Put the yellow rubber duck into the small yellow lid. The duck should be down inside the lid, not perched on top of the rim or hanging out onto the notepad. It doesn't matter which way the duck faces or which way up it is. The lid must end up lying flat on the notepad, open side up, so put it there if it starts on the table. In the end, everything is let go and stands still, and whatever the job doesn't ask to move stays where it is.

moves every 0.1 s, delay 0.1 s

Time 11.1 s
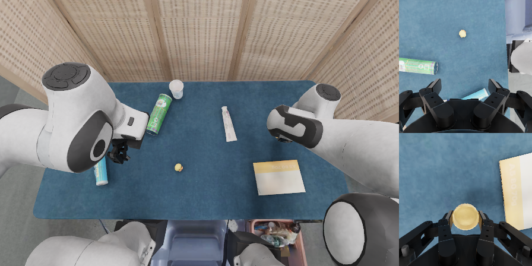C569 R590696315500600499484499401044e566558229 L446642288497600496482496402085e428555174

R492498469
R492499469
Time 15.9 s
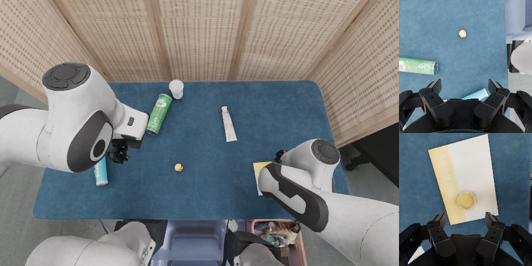C569 R577694275500600500484500401071e559548197 L446642288497600496482496402085e428555174

R471483500
R469488500
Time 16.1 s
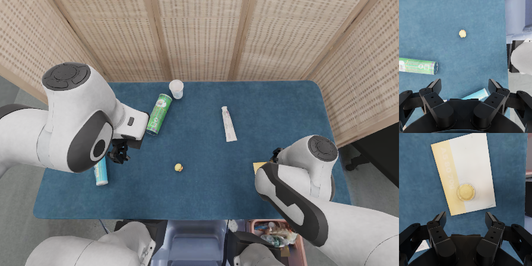C569 R572689275500600500484500401071e557547191 L446642288497600496482496402085e428555174

R467494501500500500495
R467496501500500500495
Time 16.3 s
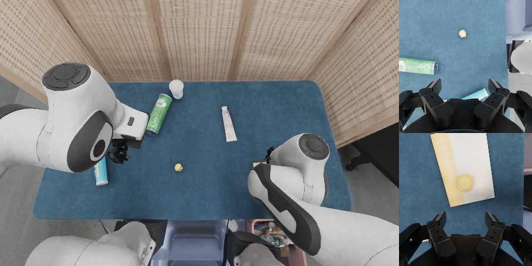C569 R565687276500600500484500401070e556547189 L446642288497600496482496402085e428555174

R467499501
R467499501
